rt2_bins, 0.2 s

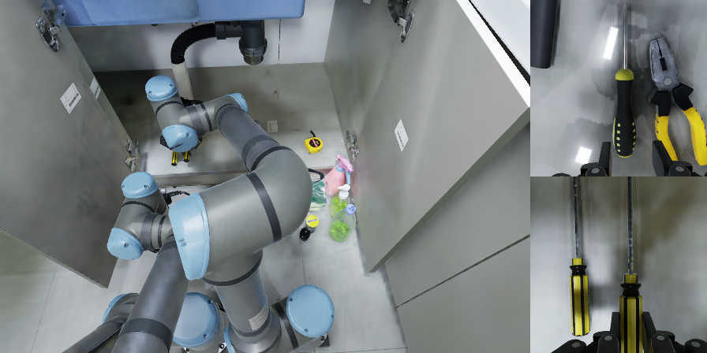R 532 199 169, 14 0 -99, -1 -100 0, 19. L 223 235 81, -14 -4 -99, 29 -96 0, 37. Camera -132 -23 1007, 54 -4 -84, -7 -100 0

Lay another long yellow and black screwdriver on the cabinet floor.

0 131 125 113 128 128 129 255 128 128 128 128 128 128 147
